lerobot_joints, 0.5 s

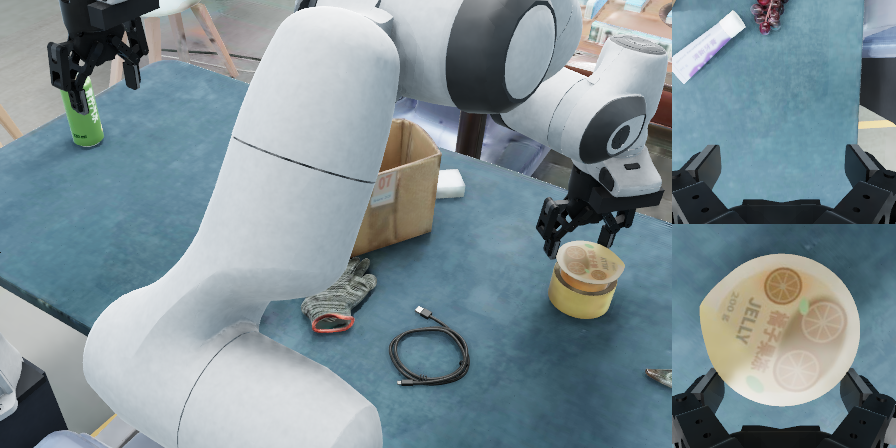R joints 1 35 -12 -102 9 135 72, 641 -363 73, -3 0 -100, -73 68 2, 79. L joints 0 -40 -1 -154 -1 112 45, 322 244 293, -4 0 -100, -100 1 4, 85. Camera -240 -511 796, 64 43 -64, 55 -83 0
{"right_j1.pos": 0.7, "right_j2.pos": 35.0, "right_j3.pos": -11.7, "right_j4.pos": -102.2, "right_j5.pos": 9.1, "right_j6.pos": 134.5, "right_j7.pos": 72.4, "right_grip.pos": 92, "left_j1.pos": -0.2, "left_j2.pos": -40.0, "left_j3.pos": -1.0, "left_j4.pos": -154.1, "left_j5.pos": -0.5, "left_j6.pos": 111.7, "left_j7.pos": 44.9, "left_grip.pos": 100}

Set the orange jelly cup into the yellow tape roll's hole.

{"right_j1.pos": 0.3, "right_j2.pos": 37.3, "right_j3.pos": -11.1, "right_j4.pos": -101.6, "right_j5.pos": 10.1, "right_j6.pos": 138.0, "right_j7.pos": 71.9, "right_grip.pos": 100, "left_j1.pos": -0.2, "left_j2.pos": -40.0, "left_j3.pos": -1.0, "left_j4.pos": -154.1, "left_j5.pos": -0.5, "left_j6.pos": 111.7, "left_j7.pos": 44.9, "left_grip.pos": 100}
